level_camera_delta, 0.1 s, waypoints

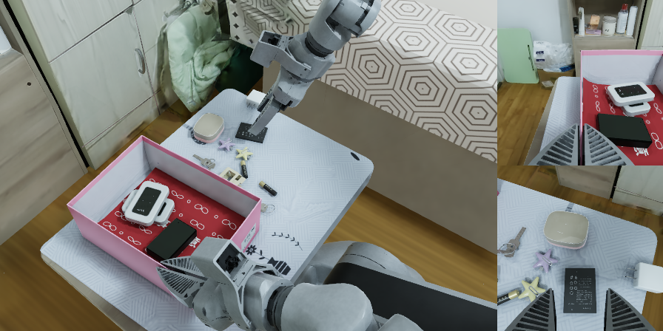R 26 732 725, -41 90 12, 27 0 96, 60. L -128 686 338, -72 52 46, 54 0 84, 4. Camera 787, 0 78 63, 100 0 0

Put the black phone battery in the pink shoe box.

R499504500500501500502 L499500500501499500496
